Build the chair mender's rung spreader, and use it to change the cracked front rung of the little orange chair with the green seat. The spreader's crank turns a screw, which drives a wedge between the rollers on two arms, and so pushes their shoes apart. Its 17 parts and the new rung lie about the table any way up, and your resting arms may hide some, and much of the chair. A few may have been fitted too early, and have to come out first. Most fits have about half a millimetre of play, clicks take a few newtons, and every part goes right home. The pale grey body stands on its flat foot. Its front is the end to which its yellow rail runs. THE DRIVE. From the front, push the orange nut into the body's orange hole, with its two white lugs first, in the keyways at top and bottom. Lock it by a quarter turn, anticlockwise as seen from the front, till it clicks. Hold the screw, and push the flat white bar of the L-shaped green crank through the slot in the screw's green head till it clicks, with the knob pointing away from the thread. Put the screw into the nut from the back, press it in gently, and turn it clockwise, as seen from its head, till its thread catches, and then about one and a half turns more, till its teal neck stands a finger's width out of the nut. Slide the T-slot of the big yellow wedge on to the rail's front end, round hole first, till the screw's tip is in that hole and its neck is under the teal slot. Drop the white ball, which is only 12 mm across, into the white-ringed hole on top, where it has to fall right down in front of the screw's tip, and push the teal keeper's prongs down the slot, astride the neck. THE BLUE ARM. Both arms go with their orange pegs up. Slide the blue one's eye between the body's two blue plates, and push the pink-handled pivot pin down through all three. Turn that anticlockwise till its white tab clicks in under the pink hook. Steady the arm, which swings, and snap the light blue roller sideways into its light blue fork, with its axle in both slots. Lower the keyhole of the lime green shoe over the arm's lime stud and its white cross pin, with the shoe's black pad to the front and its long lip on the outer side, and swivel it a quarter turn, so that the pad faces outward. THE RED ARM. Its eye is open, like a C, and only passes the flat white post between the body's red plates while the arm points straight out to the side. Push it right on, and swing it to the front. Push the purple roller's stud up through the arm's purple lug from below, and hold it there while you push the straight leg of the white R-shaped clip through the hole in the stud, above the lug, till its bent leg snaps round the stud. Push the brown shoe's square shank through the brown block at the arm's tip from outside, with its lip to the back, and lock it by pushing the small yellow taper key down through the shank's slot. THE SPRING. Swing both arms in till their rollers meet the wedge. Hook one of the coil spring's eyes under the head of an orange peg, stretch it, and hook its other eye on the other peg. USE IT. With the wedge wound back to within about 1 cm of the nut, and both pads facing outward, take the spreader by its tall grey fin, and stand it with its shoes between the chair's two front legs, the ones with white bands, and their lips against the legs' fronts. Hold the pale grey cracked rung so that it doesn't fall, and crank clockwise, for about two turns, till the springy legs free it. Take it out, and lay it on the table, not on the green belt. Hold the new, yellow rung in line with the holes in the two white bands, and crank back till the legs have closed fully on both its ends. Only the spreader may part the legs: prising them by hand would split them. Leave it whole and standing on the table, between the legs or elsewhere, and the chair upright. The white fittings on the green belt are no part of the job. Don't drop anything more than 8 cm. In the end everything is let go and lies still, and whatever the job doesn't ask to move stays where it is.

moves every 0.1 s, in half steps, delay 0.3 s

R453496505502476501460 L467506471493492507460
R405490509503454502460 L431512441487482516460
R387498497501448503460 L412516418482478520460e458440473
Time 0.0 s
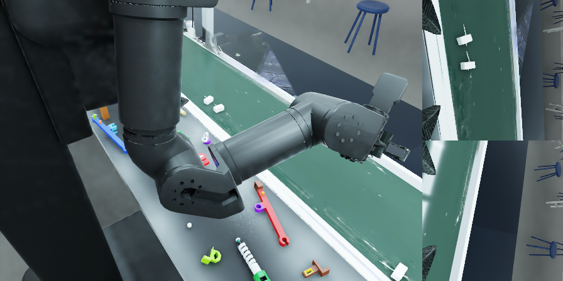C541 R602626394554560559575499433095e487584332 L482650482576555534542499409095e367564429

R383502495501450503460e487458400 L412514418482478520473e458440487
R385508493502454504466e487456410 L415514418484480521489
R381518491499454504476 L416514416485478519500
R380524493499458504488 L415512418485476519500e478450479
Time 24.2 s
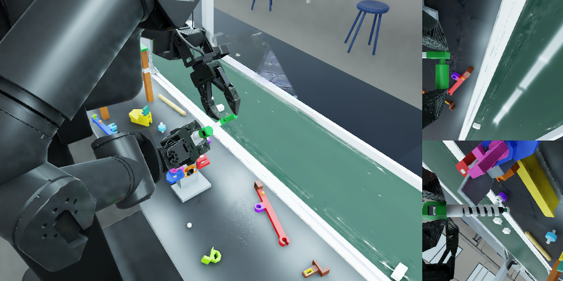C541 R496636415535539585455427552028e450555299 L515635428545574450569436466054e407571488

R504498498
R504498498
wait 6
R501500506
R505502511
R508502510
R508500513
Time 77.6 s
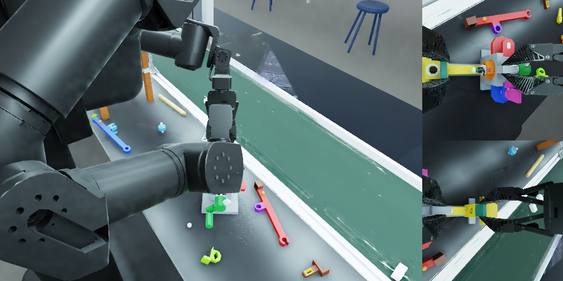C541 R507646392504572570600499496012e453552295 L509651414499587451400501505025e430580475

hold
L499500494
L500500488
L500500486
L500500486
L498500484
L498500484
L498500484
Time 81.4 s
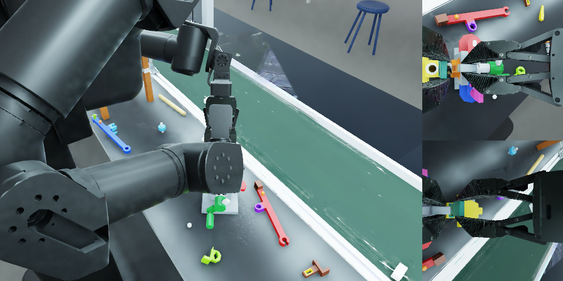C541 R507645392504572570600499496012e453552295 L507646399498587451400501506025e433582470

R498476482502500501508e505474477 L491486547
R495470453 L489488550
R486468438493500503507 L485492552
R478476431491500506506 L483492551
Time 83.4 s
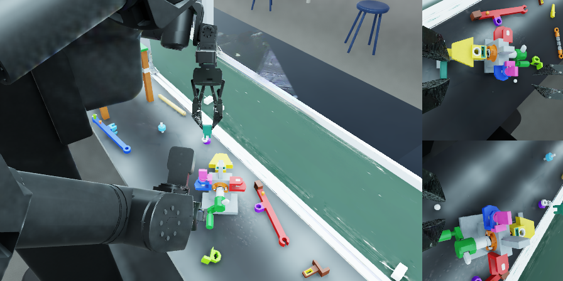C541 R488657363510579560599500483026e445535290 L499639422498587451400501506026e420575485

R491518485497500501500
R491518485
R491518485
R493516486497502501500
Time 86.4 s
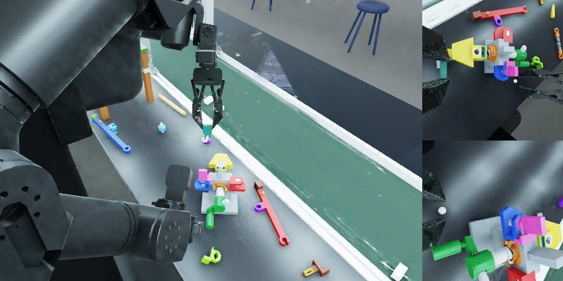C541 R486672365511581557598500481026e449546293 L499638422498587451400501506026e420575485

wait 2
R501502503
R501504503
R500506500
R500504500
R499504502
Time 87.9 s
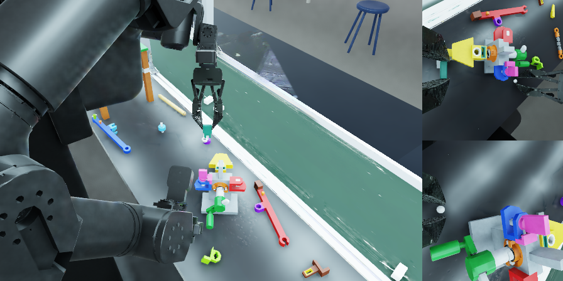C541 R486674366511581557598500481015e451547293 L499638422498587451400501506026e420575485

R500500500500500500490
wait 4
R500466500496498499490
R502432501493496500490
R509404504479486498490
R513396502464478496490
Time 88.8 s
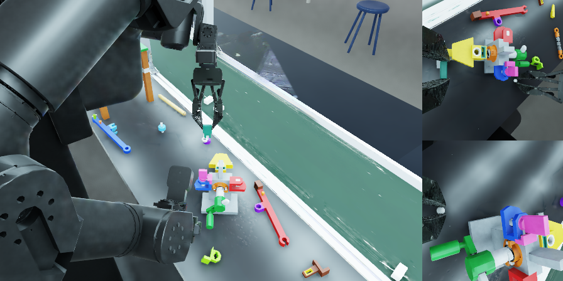C541 R486673366511581557598500481011e451546292 L499638422498587451400501506026e420575485

R532388531468472494490
R536394547473468494490
R558410569481464492490
R564422588490462493490
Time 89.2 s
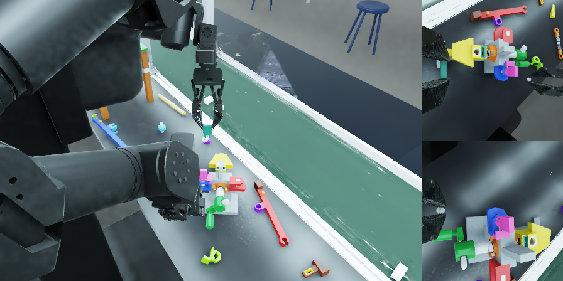C541 R489656365507591540600496493011e452539288 L499638422498587451400501506026e420575485

R577434594496458492490
R579438598499456494490
R585446597504450498490
R587452598506446502490e625544561
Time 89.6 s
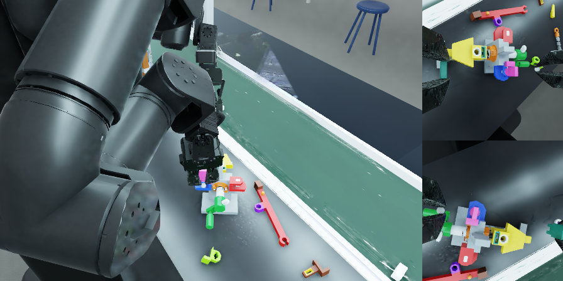C541 R497640375499597526598495519011e471552289 L499638422498587451400501506026e420575485

R586464588508440505490e613522553
R580474586515436510490
R559502560513432513490
R534528539512432515490
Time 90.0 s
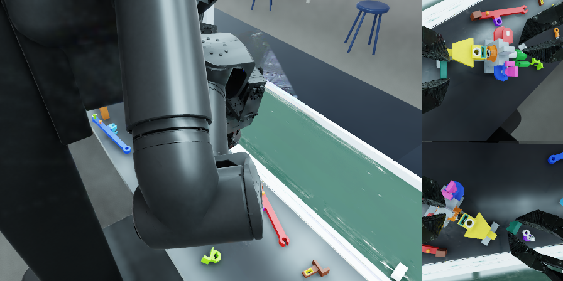C541 R508631392484596524583500555011e498565300 L499638422498587451400501506026e420575485

R505556518510432518490
R490570508508432520490
R476578503507430522490
R477576506507430522490e552522613
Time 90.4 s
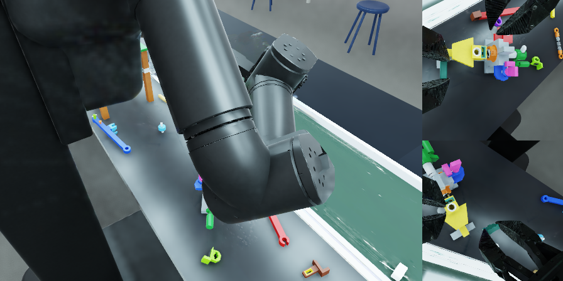C541 R513633403460589519545501589011e515566310 L499638422498587451400501506026e420575485

R489544509504460512490e536510576
R508512510502490501490
R506498506
hold
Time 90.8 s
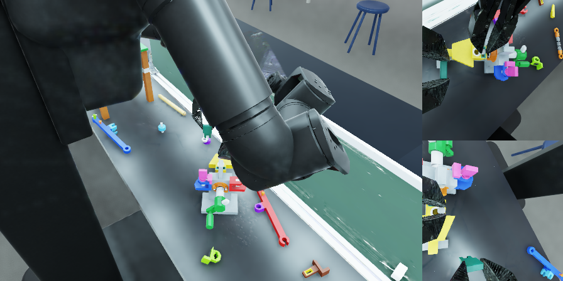C541 R507648403442581500499499600011e524570325 L499638422498587451400501506026e420575485

hold
R500506500
R501512498
R501512498
R500512500
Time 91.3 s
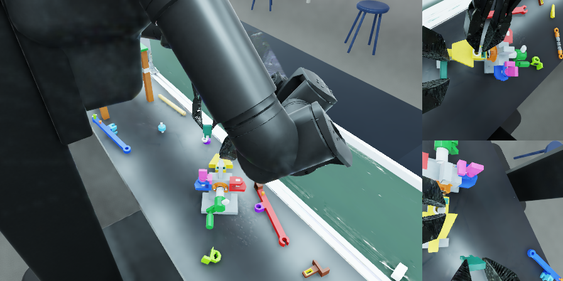C541 R508649404442581499496499600011e525570328 L499638422498587451400501506026e420575485

R500512500e511494505
R498512499e513492506
R504506498
hold
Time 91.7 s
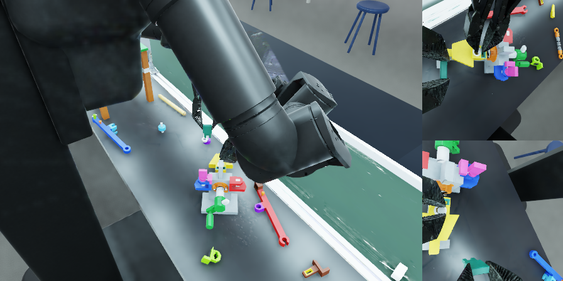C541 R508651403441581499497498600011e525570329 L499638422498587451400501506026e420575485

hold
hold
hold
R500500500498500499514
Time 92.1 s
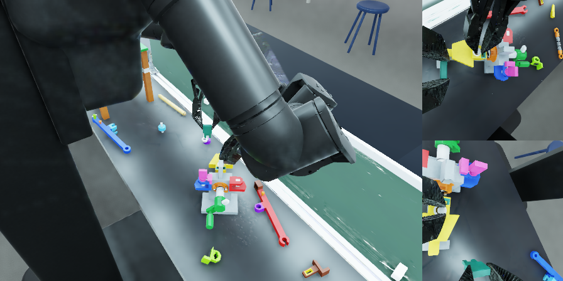C541 R508652403441581499496499600011e527569329 L499638422498587451400501506026e420575485

R500500500498500499512
R500500500500498500510
hold
hold
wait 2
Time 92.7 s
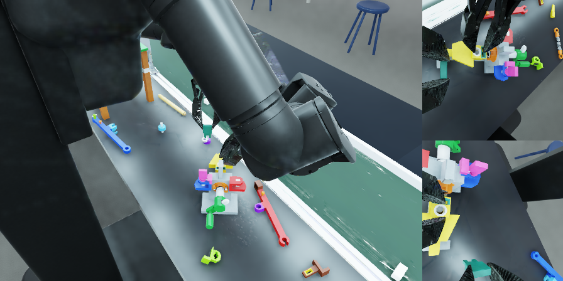C541 R508652403442581499496499600021e527569329 L499638422498587451400501506026e420575485

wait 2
R516476501
R532454502
R547444505
R548444503
R545448486496500495500e535462483 L510506473
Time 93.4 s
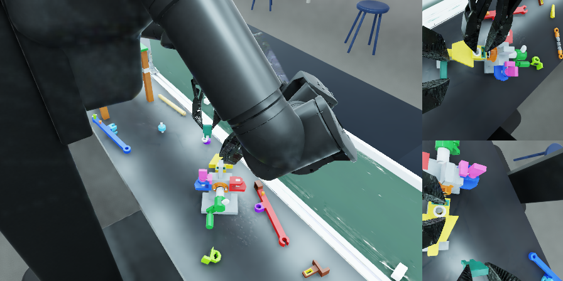C541 R509650403441581498495499600021e528568329 L499638422498587451400501506026e420575485

R543450471491500492500e537454476 L521514447502500501490
R533466472491500492500 L518512447
R526468464501500498500 L516510453
R522468455507500504500 L517512459503500502490
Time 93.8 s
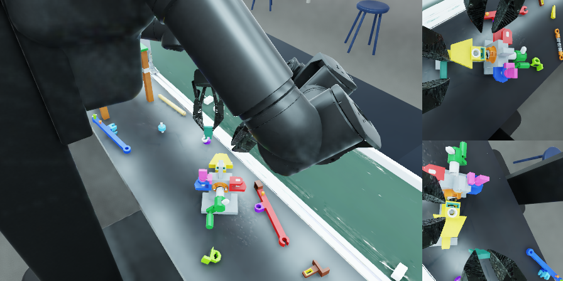C541 R517639402442581496495501600021e533563327 L500639419499588452400501505026e422576483

R527472451505504503500e516452453 L516510453
R518480466503504502500e515458467 L512508467
R513490480 L510508473
R506498494 L511508476
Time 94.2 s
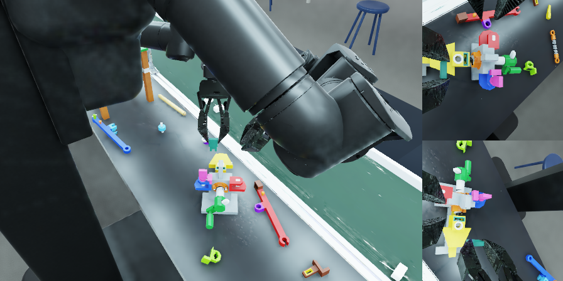C541 R521632395442581497495500600021e536557320 L503642409498588452400500505026e428580477

L511506476
L509506482502500501490
L510504485
Re510486499 L507504486
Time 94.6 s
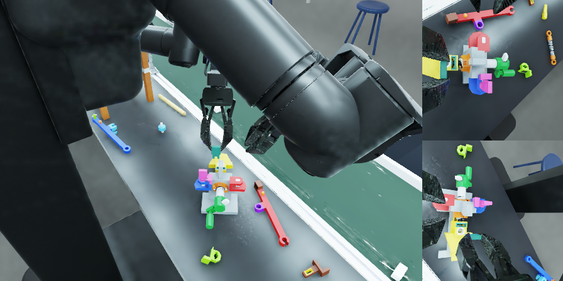C541 R523630391442581498496500600021e538552317 L505643404497588452400500506026e431581473

Re512484500 L506504487
R505500496 L506504487
L508504488
L504502493
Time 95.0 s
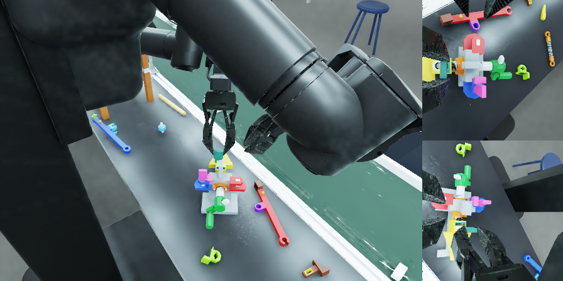C541 R523630391441581498496499600021e538552317 L506644401497588453400499506026e433582470

hold
hold
hold
hold
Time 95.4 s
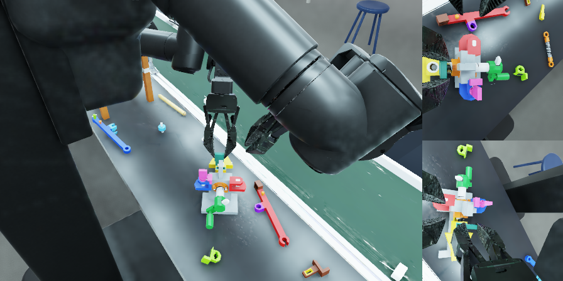C541 R523630391442581498496500600021e539551317 L507644399497588453400499506026e434582469

hold
L504504501
L507510500499498502490
L507510500
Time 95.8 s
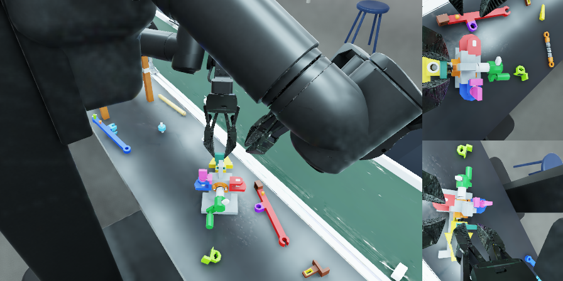C541 R523630391442581498496500600021e539551317 L507644399497588453400499506026e435582469

L504504501
hold
hold
hold
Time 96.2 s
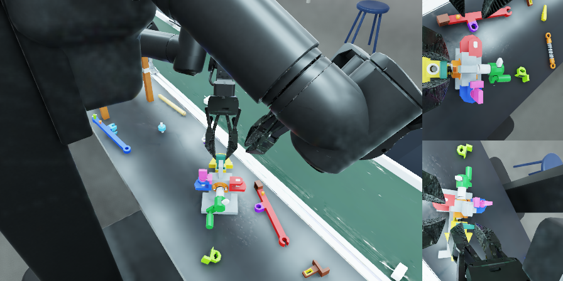C541 R523630391442581498496500600021e539551317 L508646399496588453400499505026e435582469

L502504501
L502510501
L500512500
L498512499
L498508499
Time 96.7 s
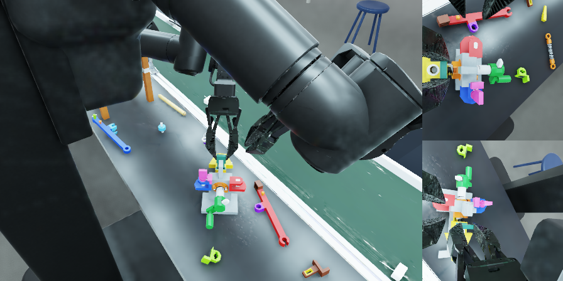C541 R523630391442581498496500600021e539551317 L508647399497588453400499505026e435582468

L497506501
hold
hold
hold
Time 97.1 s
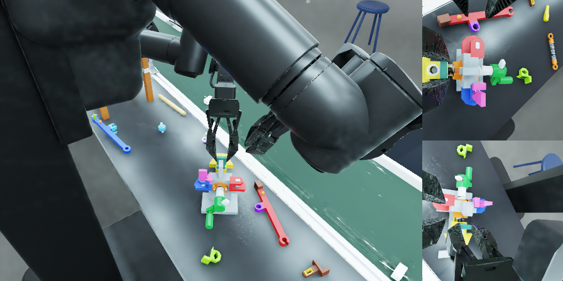C541 R523630391442581498496500600021e539551317 L509648399497588453400499505026e435582468

L498502496
L498500492
L498500492
L499500494
L498504496
L497510498
L497512498
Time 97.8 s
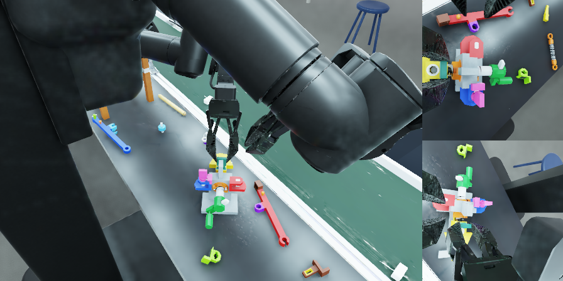C541 R523630391442581498496500600021e539551317 L509648399497588453400499504026e435582468

L497512498
L498512499e506496509
L498512499e508496510
L500506500
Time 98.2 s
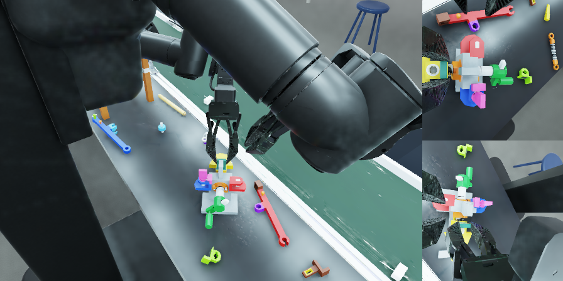C541 R523630391442581498496500600021e539551317 L509650399497588453400499504026e435582468

hold
hold
hold
L498500499499500502515
